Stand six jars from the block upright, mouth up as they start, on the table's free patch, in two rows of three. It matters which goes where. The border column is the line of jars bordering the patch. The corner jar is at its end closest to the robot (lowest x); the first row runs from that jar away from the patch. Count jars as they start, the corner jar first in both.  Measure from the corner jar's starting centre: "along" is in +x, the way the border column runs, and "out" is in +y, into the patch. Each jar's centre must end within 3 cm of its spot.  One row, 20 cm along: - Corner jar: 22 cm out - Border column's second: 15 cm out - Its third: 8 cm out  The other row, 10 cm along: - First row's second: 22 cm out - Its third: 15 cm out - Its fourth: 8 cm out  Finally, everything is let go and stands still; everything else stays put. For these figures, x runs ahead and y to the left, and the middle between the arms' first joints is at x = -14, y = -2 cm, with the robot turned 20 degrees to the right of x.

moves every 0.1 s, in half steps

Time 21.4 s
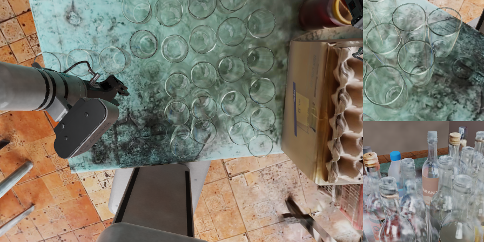C606 R581613272510558581599502486064e561574155 L470637223529593476426505433028e405558211

L562498427500558500500
L566502424500558498500
L564506427500552500500
L563510429500544500500
L550508446500530500500
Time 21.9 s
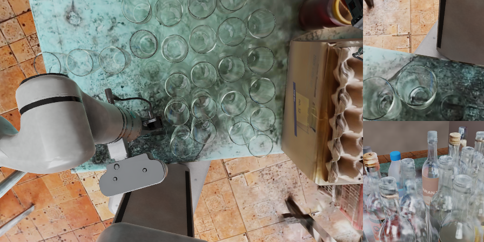C606 R581613272510558581599502486064e561574155 L485638205516593466404506471028e421561217

L534506462500518500500
L514504484500508500500
L503502494
hold
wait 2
L512504485
